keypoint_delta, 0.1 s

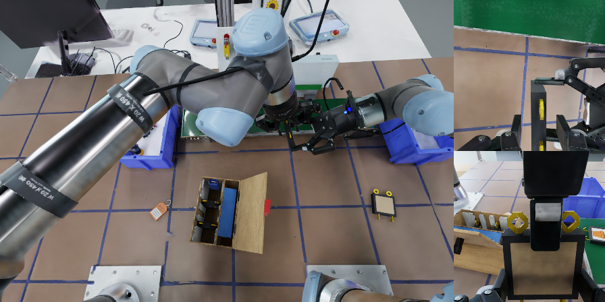R 157 548 289, -87 49 -9, -10 0 99, 72. L 135 495 287, 34 94 3, 94 -34 9, 41. Camera 814, -5 91 41, 100 6 0

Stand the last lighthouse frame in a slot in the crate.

R500500500498500512501500487 L503508500495502501503499501
